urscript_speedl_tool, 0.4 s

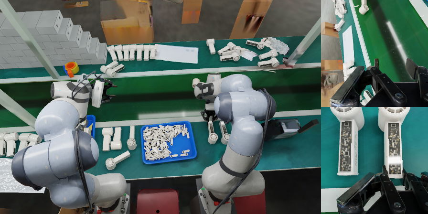R 327 1173 579, 2 83 -55, -100 1 -3, 26. L -278 914 664, 63 64 45, -24 70 -67, 56. Camera 1192, -1 86 52, 100 1 0

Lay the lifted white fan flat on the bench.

speedl(in_tool([0.001, -0.001, 0.002, 0.00, 0.00, 0.00]), a=5) # right
rq_move(255) # right
speedl(in_tool([-0.001, 0.000, 0.001, 0.00, 0.00, 0.00]), a=5) # left
rq_move(94) # left
